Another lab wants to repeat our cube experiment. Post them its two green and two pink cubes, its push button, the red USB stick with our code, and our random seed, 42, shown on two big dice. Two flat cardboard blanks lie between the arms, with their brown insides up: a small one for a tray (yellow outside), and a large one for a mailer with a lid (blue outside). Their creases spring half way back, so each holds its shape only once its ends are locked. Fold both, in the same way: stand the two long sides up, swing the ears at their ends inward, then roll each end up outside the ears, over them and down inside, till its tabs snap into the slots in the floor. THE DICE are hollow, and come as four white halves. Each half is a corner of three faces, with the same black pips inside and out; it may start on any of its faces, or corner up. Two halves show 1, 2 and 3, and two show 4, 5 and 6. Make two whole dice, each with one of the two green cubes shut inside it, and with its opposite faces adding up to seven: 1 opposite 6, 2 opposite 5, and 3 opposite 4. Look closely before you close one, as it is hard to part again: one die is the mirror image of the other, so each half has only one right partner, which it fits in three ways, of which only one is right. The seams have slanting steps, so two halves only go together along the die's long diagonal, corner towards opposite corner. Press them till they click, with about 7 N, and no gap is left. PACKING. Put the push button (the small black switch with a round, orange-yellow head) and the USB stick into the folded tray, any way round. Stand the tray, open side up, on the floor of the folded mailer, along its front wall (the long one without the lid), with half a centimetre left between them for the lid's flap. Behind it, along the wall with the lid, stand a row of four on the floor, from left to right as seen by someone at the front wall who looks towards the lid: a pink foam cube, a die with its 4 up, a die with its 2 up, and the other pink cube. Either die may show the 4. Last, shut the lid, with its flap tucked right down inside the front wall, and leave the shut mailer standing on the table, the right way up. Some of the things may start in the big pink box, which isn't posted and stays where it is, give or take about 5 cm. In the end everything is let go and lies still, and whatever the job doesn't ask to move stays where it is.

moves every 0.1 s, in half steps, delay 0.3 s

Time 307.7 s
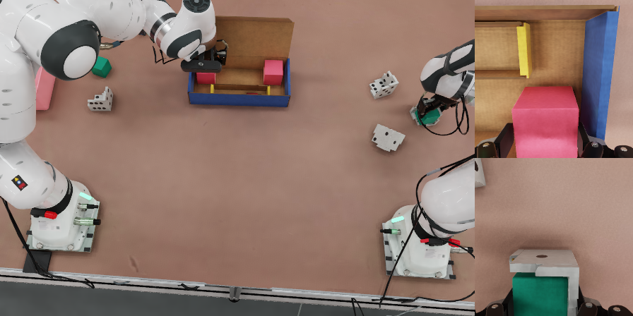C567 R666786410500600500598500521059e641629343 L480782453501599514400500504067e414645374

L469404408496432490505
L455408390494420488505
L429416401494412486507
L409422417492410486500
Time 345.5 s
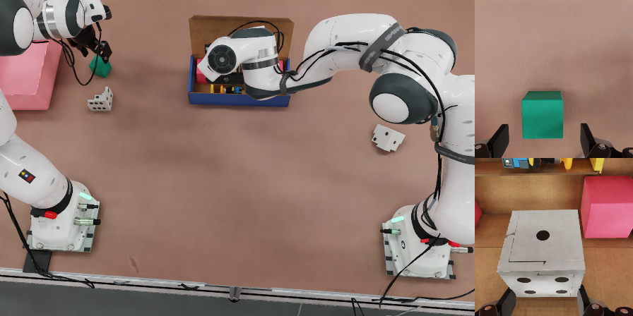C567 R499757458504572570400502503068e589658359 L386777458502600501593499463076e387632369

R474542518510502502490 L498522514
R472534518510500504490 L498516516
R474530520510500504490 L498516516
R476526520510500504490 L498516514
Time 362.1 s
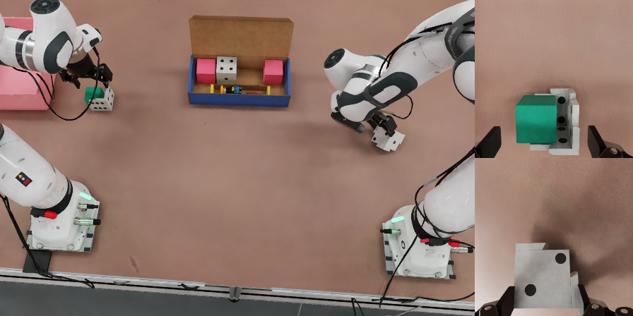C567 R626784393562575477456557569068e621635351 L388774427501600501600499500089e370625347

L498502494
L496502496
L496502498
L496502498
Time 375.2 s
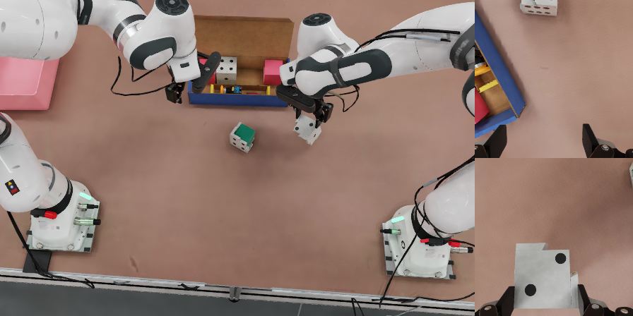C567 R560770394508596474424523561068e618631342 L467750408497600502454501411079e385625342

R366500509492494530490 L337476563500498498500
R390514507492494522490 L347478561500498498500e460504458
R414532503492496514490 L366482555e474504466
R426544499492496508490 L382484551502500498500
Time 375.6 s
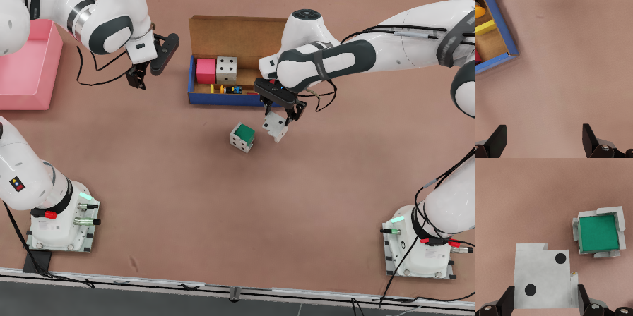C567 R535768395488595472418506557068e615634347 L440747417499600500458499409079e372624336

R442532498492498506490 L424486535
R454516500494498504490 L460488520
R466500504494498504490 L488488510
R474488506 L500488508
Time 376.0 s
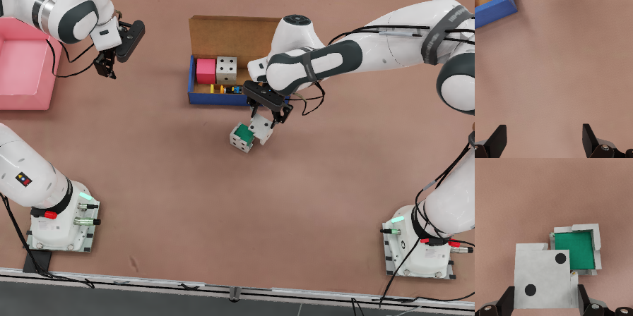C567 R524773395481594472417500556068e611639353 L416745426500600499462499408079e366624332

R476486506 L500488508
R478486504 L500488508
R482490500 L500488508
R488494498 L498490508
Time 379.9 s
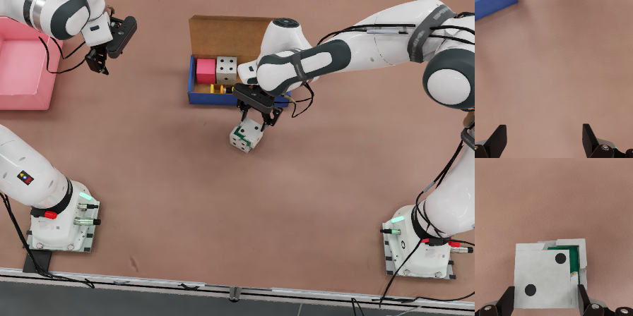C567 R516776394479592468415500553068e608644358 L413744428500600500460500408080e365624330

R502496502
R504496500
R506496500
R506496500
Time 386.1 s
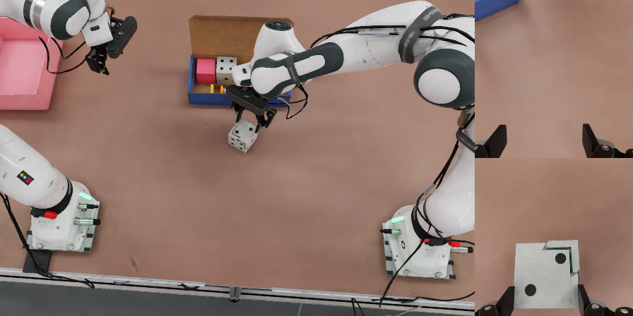C567 R513778394480593468416500555068e605647360 L413744428500600500460500408080e365624330

R504526498
R506524498
R506524498
R506524498
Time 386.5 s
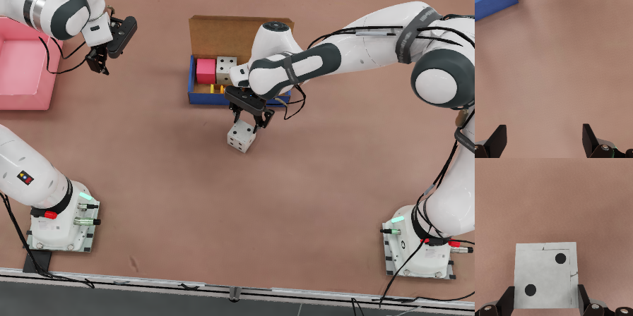C567 R511779394480593468416500554068e604647360 L413744428500600500460500408080e365624330

R506524498
R506524498
R506524498
R506524498
R506492500502508496490
R506460502502516492490
R508434508504540484490
R510408512508560476490
R516392518510574472490
R518386520512580472490
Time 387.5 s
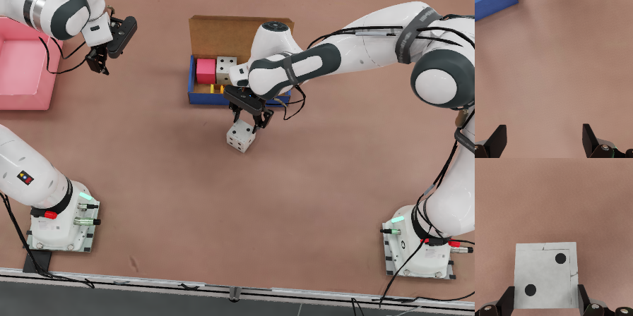C567 R511779394480593468418502557068e604647360 L413744428500600500460500408080e365624330

R522390528512582474490
R526400536512584478490
R528414546512584480490
R526424556512586482490
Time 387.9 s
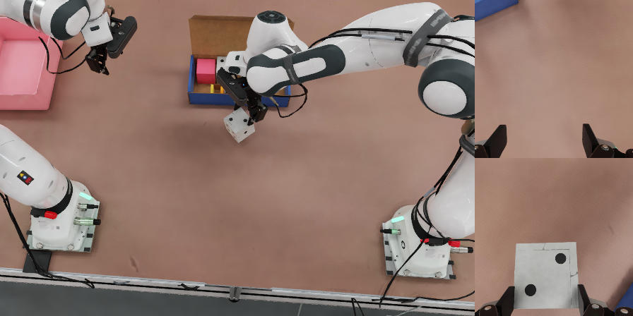C567 R510767398483596479448509585068e604642353 L413744428500600500460500408080e365624330

R523432564514586486490
R519438568514586490490
R517444572514586492490
R519448574516586494490
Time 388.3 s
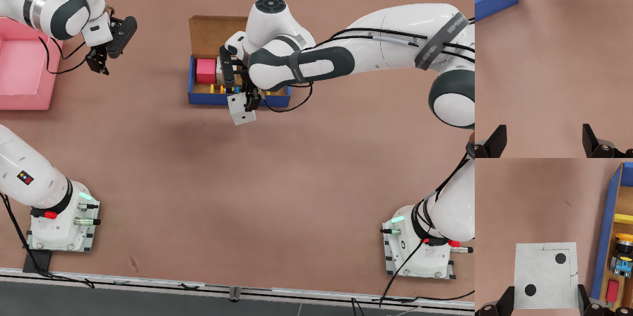C567 R512756406488599492491507599068e605638346 L413744428500600500460500408080e365624330

R517456576516586498490
R515462578516586500490
R513474582518586504490
R509484586520586506490
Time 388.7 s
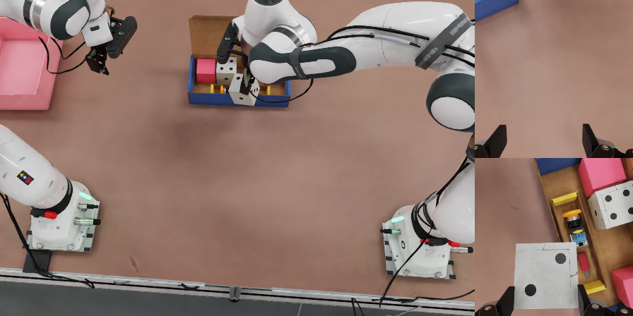C567 R513751416492600503531500595068e605638345 L413744428500600500460500408080e365624330

R505496590520586510490
R501508590522584512490
R499520588522582516490
R499528586524582518490
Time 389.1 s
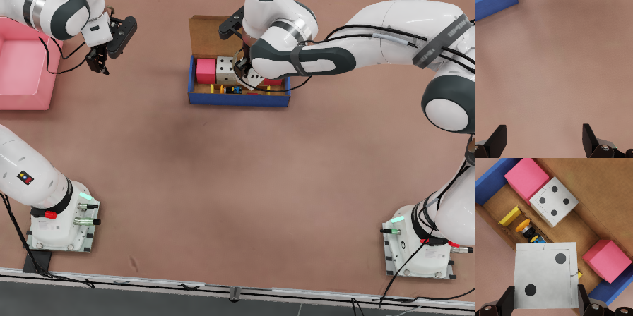C567 R517746429497599517574491567068e603638345 L413744428500600500460500408080e365624330

R497542574526582520490
R497554564526582522490
R494540542520556516490
R494520526512530510490
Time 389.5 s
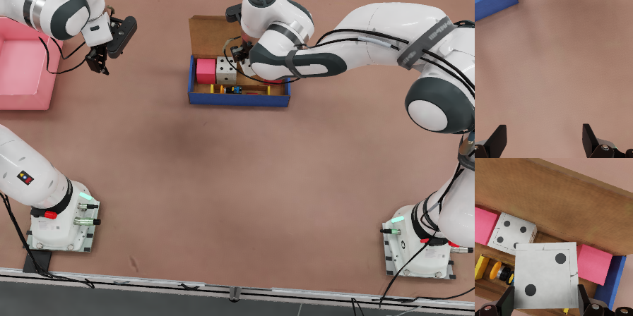C567 R518750441501596528596491526068e598642347 L413744428500600500460500408080e365624330

R496498516506510506490
R498484514504504504490
R502480514
R504482512
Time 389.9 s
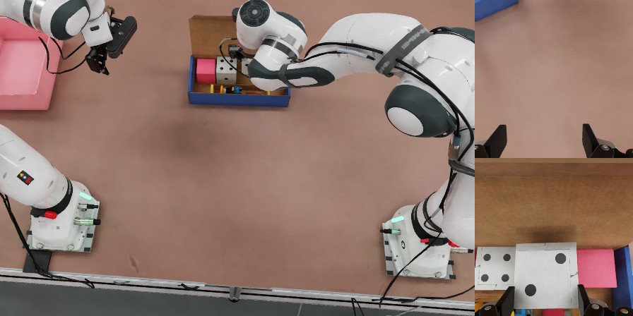C567 R517758445505593536600496497068e592646347 L413744428500600500460500408080e365624330

R504486506
R504492500
R502494496
R502496494
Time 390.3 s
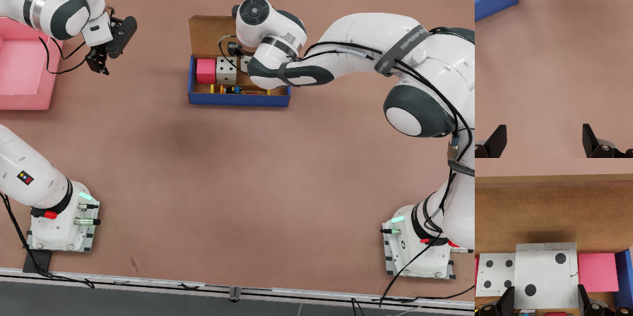C567 R517757447504593537600497496068e592647347 L413744428500600500460500408080e365624330

R504496494
R504496494
R506498496
R506500494
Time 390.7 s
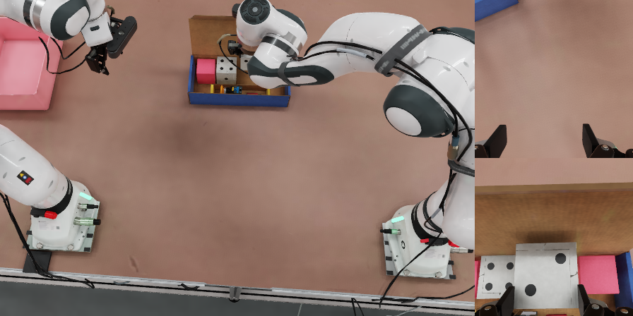C567 R516757448504593537600498496068e592647347 L413744428500600500460500408080e365624330

R506502494
R506502494
R504500496
hold
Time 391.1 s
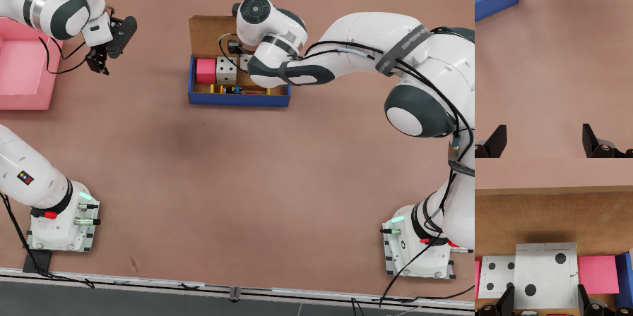C567 R517756448503593537600498496068e592646347 L413744428500600500460500408080e365624330

hold
hold
hold
hold
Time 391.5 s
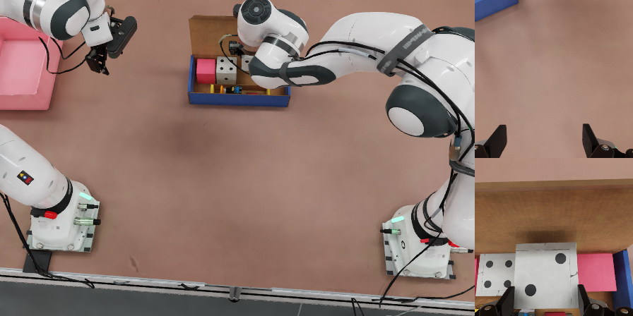C567 R517756447504593537600498496068e593646347 L413744428500600500460500408080e365624330

hold
R504526500
R508550498500498500490
R508566498
R506574502
R500576508
R496572512
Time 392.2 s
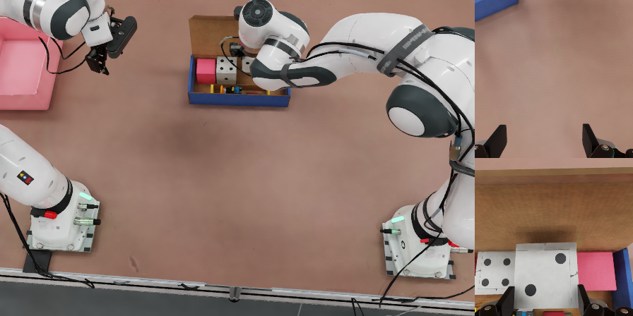C567 R518758446503593537600498497068e593646347 L413744428500600500460500408080e365624330

R492558514
R492550514
R492542514
R492538514
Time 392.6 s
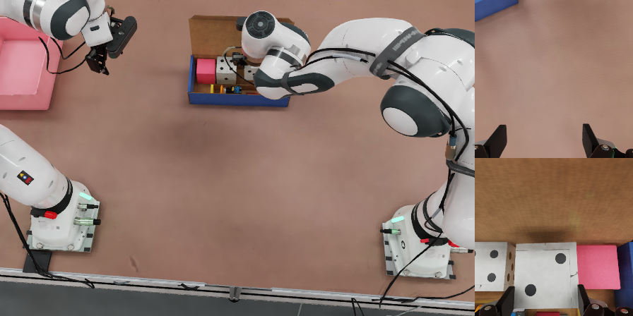C567 R520767445503593536600497498068e591648348 L413744428500600500460500408080e365624330

R492532514
R492532514
R492532514
R492534514
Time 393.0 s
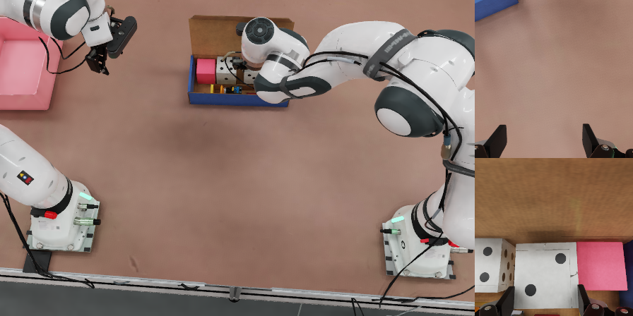C567 R520772445503593536600497498068e589650349 L413744428500600500460500408080e365624330

R492536514
R492532514
R492526514
R492520514
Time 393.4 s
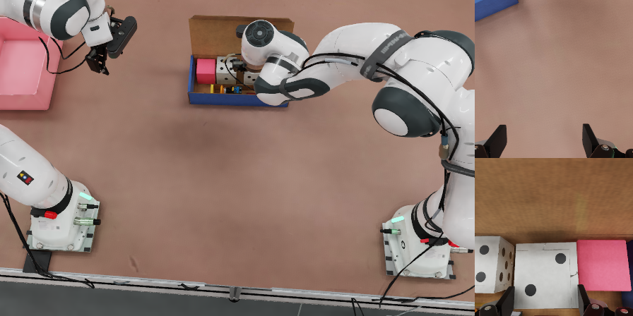C567 R520774444503593536600497498068e588651350 L413744428500600500460500408080e365624330

R490516514
R490512514
R490510514
R492506510
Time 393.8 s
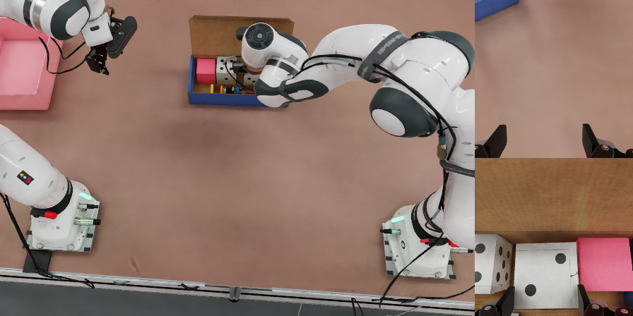C567 R520776444503593536600498498068e588652350 L413744428500600500460500408080e365624330

R496502506
hold
hold
R504500498
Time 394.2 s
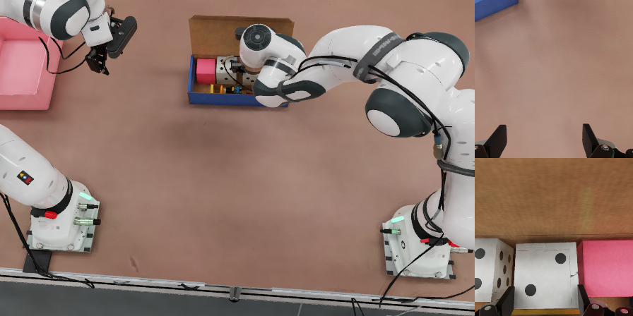C567 R519778446503593537600498497068e586654351 L413744428500600500460500408080e365624330

R504500498
R504500498
R504500498
R504500498
R504500498
R504500498
R504500498
R504500498
R502500496
R502500496
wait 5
R502500498500498500514
R502500498500498500508
R502500498500498500508
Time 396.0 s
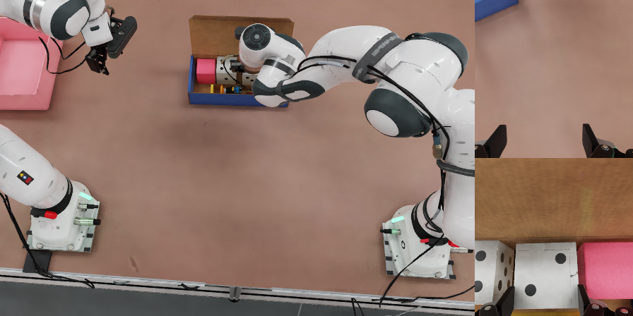C567 R518778446503593537600498497068e586654351 L413744428500600500460500408080e365624330

hold
hold
hold
hold
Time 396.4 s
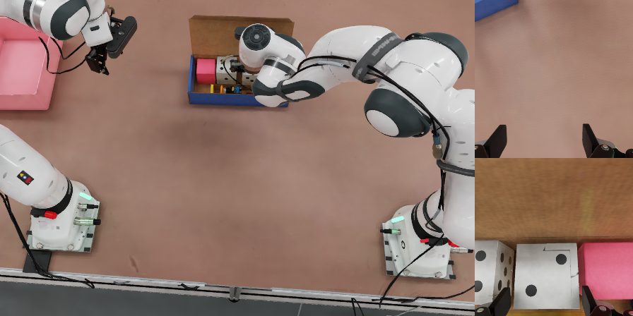C567 R518778447503593537600498497076e586654351 L413744428500600500460500408080e365624330

hold
hold
hold
hold
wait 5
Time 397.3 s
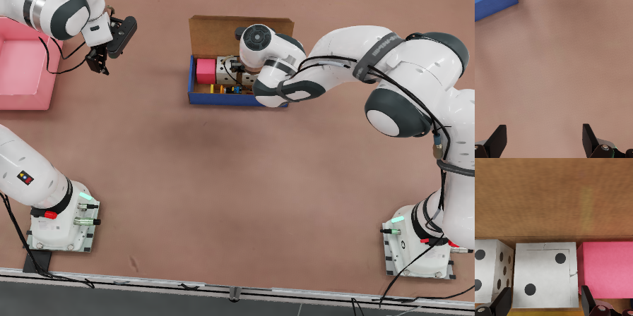C567 R519778446503593537600498497075e586654351 L413744428500600500460500408080e365624330

R498474492
R498448486
R500404482498484498489
R502370480494468496490
R506336482492446492474 L516510522498474492487
R510316488490432492484 L530520542496450482487
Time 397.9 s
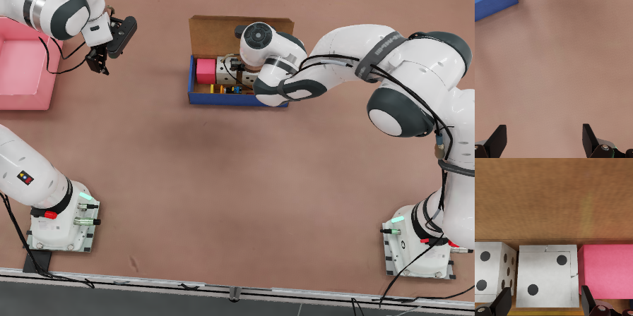C567 R518774446502592538600499499075e588652350 L413744428500600500460500408080e365624330

R514310496490424494469 L547530562492428474474
R512312500490420494484 L553540578488420472485
R512320510492418496469 L557548588482416474473
R506326520494418498484 L559552594478416474485
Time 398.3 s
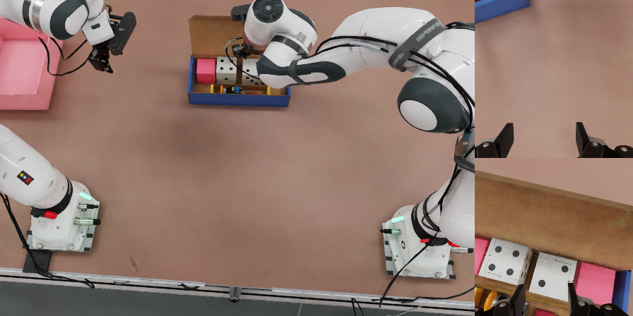C567 R518750447495593537596495527048e599642347 L415744430506600501473502404067e366624332

R506340552498416500470 L559552596474416474474
R507354580500416500484 L559552598472416476486
R509446602502414502485 L557552598470418476474
R505534614504414504500 L557550598468418476485
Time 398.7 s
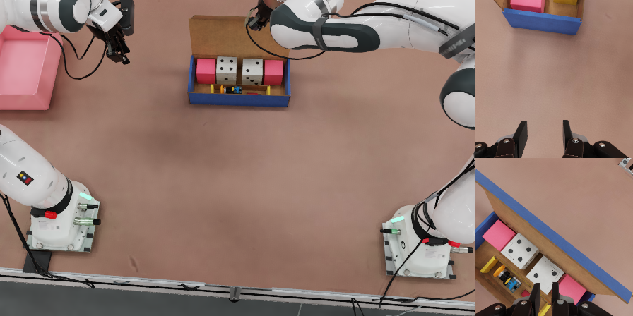C567 R522721450483594531575492566016e611634343 L422748439523597498514495401040e372624341

R491614594506422508500 L557552596464420476476
R477658574506428508500 L555552594460422476488
R460654544504440510514 L555552592456424474487
R454632518502450508508 L553552594452424474500
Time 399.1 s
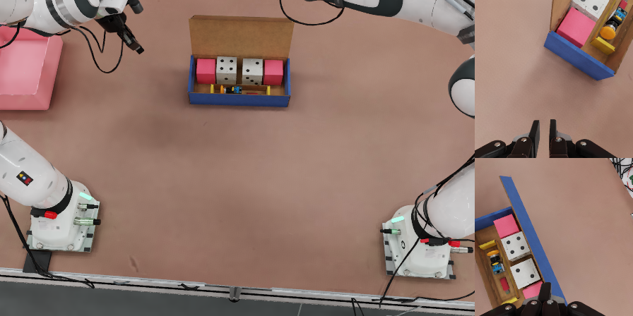C567 R529708462473593525538486591001e615634347 L430753450537593497551477417014e381627354

R440582479492470502540 L551554594450426474500
R428540447484486496536 L551554596448428474500
R417526429478496492540 L555554592448432474500
R417530425476500488540 L561556587446436474500
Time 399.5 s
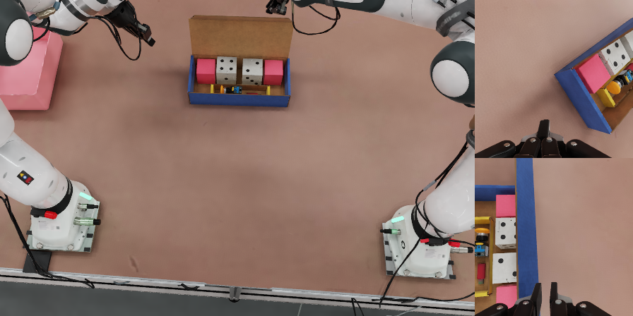C567 R529730468466592519507483598012e614641358 L438758460551586495573454449000e389632366

R425548427478506486540 L589556561460454480500
R433566433480508486538 L614556539474472486500
R441580436480508486525 L640556519486484492500
R447586436480508486512 L652554507492490494500
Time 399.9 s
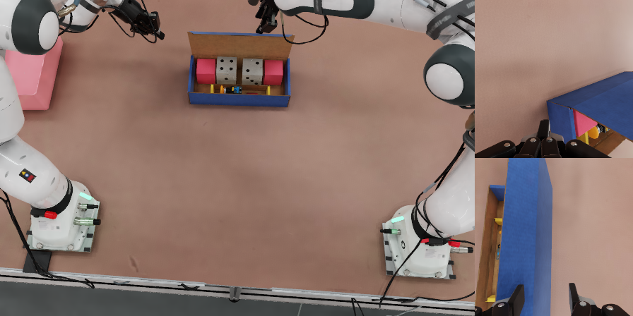C567 R521734458468594510500489599051e611642358 L444762469561579494577439484000e395638377

R455580434480508488500 L654556505496492498500
R459570430480508490500 L652558505498494498500
R469550426478508492500 L650560507498494498500
R477536420478508494500 L648562509498494498500
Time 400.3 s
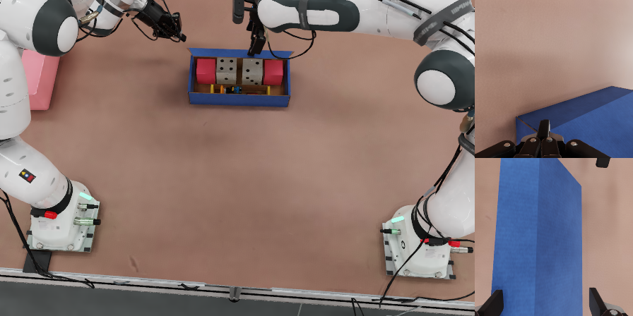C567 R513743445475597502500498600089e606644358 L464767471566575492575434498000e402645383

R484522442482508498500 L604552513498492498500
R488514464486508500500 L560544519496492498500
R490508478490508500500 L522534522496492498500
R490504484490510500500 L502526524496492498500
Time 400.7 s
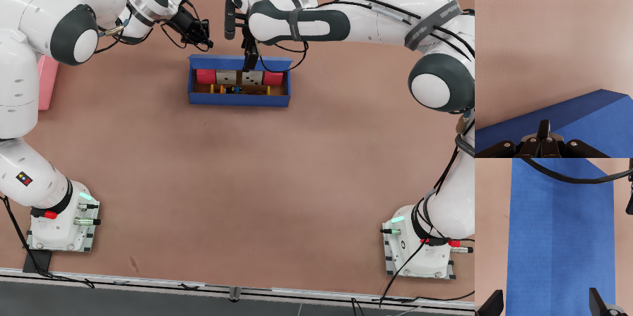C567 R510749435479598495500505600089e604646358 L486772468566575492575434497000e410651384

R490504486490510502500 L498522520496492498500
R490504486490508502500 L498522518496492498500
R490502488492506502500 L500522514498494498500e494516520
R490502492494504500500 L504518510e494514516
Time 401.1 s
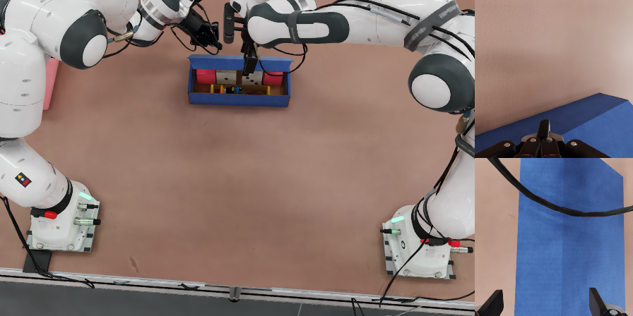C567 R510750433480598493500507600089e604646358 L491774469565575493575434498000e413654385

R492502498 L506510506
R492502502 L506502502
R492500504 L504496498
R492502506 L502494496
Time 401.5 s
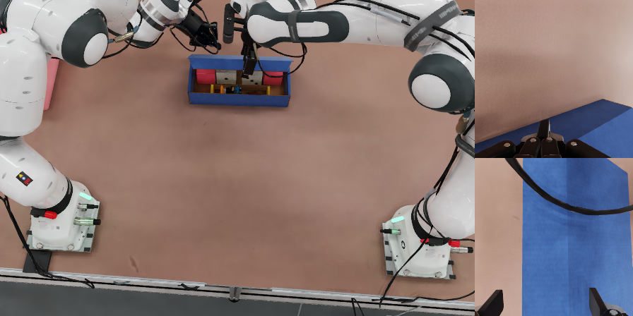C567 R510750431480597490503510599089e604646358 L491777471566575494575434501000e413655387

R494502506 L500496496
R494504506 L498496496
R496506504 L496496496
R498506504 L496496496
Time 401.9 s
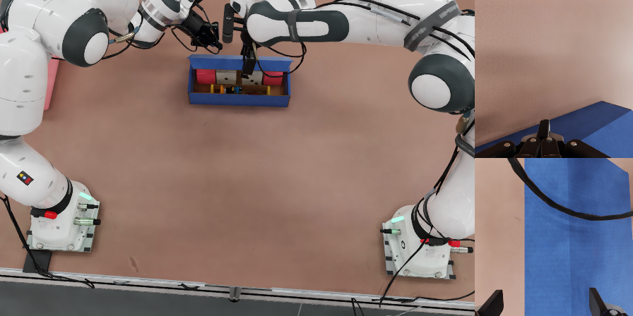C567 R509750430479597490503511599089e604646358 L492777471567574494575433501000e413656387

R500504502 L496496496
L496496496
L496496496
L496496496
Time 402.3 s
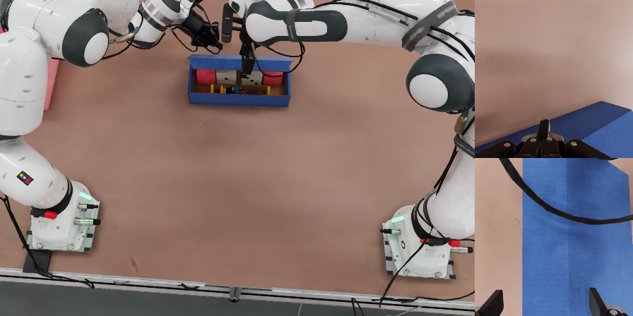C567 R508750431479597490503511599089e603646358 L492777471567574494575433501000e413656387

L496496496
L496496496
L496498494
L496500494
L496502494
L496502494
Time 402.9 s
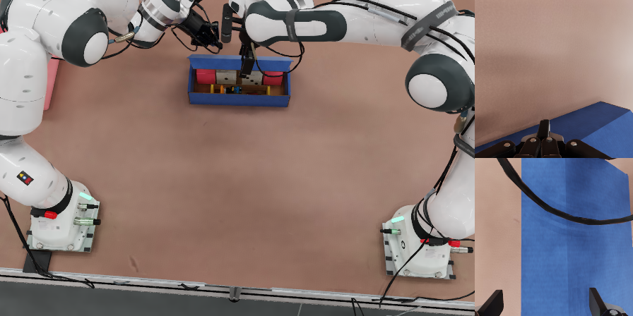C567 R508751431479597490503511599089e603647358 L492777471567574494574433501000e413656387

L496502496
L498500496
hold
hold
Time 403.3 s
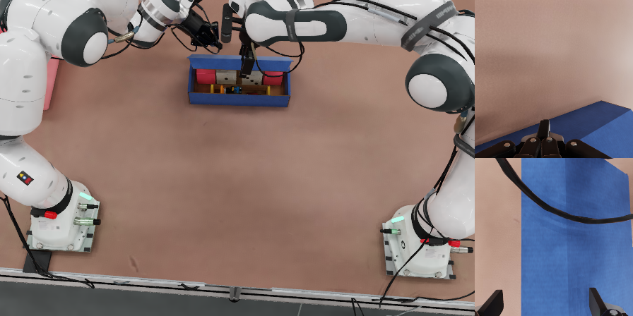C567 R508751431479597490503511599089e603647358 L492777471566574494575433501000e412656387

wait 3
R502502500 L530506496
R502508502 L558512490
R502512502498500500500 L578518487
R502512502 L568518495
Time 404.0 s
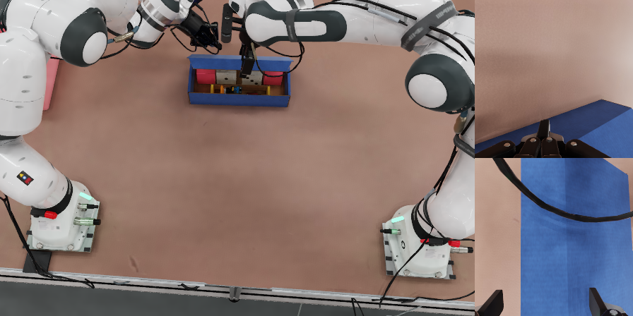C567 R508751431479597490503511599089e603647358 L491777471566575494575434500000e412656387

R502514502 L566522503
R500516500 L560528509
R498518500 L556530512
R498520500 L554532514
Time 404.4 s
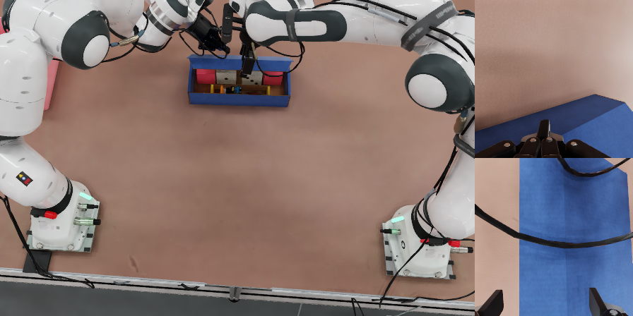C567 R509751431480597490503511599089e603647358 L499776466567574493575433500000e414656386

R498522500 L548530514
R498520502 L544528514
R498518502 L536526514
R496520504496500502500 L532524510
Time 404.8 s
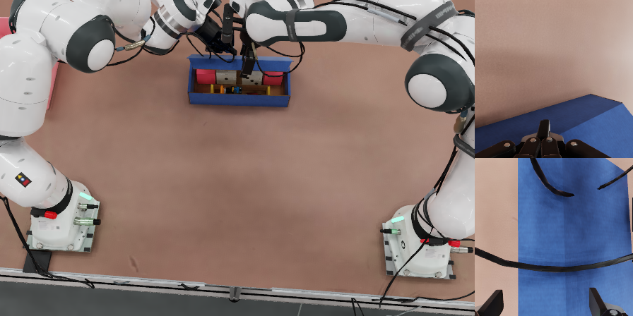C567 R509751431480597490503511599089e603647359 L505777464566575493575434500000e417658385

R496520504 L530524506
R496524504 L530524500
R494524504 L532526496
R494520504 L530526496
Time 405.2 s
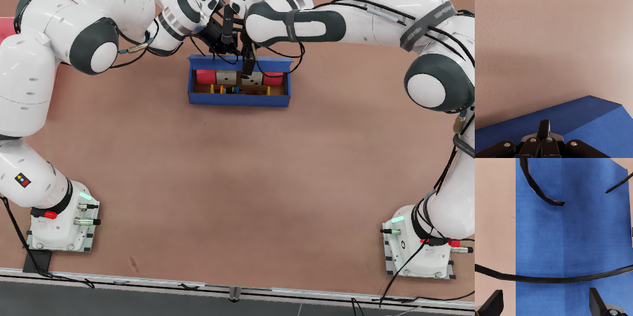C567 R509752431480597489504512599089e603647359 L507778464566575493575434500000e418659386

R492516506 L526526498
R492514506 L524524500
R492512506 L522524502
R492512506 L520520504
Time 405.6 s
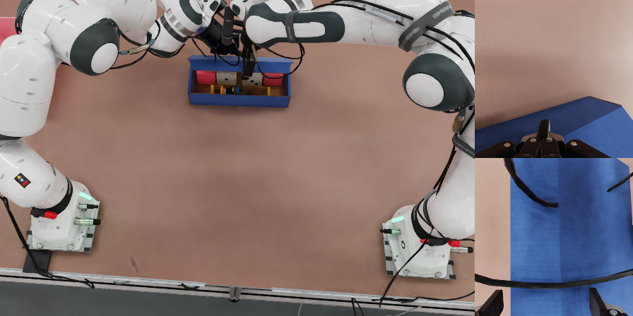C567 R510754431481597488504512599089e602648359 L509778464566575494575434499000e419659385

R492510506 L516516504
R492506506 L512514504
R492502506 L508508506
R492498504 L504502508
